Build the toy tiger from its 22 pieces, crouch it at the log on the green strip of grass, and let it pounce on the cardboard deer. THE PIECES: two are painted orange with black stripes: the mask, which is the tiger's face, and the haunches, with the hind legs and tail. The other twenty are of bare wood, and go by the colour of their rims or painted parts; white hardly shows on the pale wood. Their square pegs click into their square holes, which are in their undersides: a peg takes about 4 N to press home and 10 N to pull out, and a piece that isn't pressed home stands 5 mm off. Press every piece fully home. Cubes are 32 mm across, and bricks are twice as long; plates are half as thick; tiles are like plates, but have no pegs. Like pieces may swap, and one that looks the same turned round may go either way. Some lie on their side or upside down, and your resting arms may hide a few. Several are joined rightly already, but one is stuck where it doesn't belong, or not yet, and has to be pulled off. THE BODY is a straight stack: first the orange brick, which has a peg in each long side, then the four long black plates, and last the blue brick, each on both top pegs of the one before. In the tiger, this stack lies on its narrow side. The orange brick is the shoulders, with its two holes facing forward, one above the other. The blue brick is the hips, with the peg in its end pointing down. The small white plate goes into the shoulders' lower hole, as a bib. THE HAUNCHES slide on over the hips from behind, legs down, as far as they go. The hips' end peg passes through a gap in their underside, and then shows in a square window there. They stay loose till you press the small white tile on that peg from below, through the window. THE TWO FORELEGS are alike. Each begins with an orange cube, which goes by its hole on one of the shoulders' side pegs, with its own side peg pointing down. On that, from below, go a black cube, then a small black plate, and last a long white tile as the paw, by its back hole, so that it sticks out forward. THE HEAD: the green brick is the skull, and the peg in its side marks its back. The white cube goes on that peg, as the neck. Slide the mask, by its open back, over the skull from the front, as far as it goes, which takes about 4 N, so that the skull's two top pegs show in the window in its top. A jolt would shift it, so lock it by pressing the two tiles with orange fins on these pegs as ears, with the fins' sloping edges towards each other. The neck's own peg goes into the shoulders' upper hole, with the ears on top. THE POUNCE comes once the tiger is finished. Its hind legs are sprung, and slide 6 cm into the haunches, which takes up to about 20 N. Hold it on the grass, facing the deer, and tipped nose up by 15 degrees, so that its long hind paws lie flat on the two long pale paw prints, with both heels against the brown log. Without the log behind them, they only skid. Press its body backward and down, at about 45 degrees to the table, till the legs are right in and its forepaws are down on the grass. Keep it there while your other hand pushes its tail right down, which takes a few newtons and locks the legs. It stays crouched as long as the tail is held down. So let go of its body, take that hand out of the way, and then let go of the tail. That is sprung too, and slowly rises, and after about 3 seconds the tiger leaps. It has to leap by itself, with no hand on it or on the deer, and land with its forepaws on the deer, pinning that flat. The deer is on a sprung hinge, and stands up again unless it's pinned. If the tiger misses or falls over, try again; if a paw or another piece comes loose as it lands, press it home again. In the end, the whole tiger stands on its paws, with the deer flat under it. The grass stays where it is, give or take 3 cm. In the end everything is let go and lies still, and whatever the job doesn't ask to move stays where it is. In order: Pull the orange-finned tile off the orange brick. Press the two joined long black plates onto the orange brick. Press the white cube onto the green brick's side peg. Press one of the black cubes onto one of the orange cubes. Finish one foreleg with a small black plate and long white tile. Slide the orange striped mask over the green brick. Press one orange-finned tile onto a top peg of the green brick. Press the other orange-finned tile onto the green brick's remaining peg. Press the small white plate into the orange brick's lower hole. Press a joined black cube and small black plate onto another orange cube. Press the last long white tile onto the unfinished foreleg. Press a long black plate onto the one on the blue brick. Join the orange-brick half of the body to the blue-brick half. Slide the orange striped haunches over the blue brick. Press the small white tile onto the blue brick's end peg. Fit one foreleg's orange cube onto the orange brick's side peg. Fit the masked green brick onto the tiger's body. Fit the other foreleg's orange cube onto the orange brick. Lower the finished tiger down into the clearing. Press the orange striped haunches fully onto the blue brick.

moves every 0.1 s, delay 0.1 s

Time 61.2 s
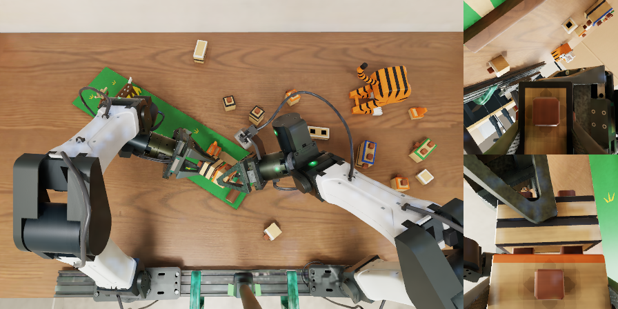C571 R495666293411544490532578553064 L490665296587544479546440566031

R502494496 L499501499
R502494496 L499501499
R502494496
R502494497
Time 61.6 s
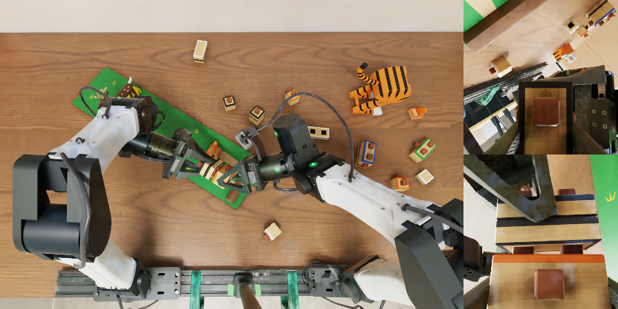C571 R495666292411544490532579553064 L490665296587545479547440565031

R501494498
R500494499
R500494499
R496492507506500503490 L504500495497501498490
R491490516513501504490 L509499489495502497490
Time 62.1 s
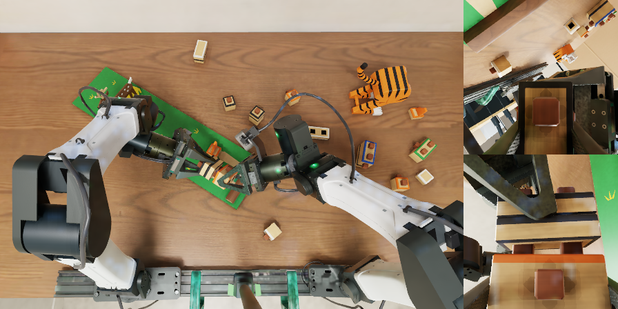C571 R496666292410543490532578553064 L490665296587545479547440565031

R490489517512501504490 L510500488496503497490
R490490516510501502490 L509502487495504499490
R487484523513503502490 L514502481493505498490
R484477531516505502490 L519502475491507497490
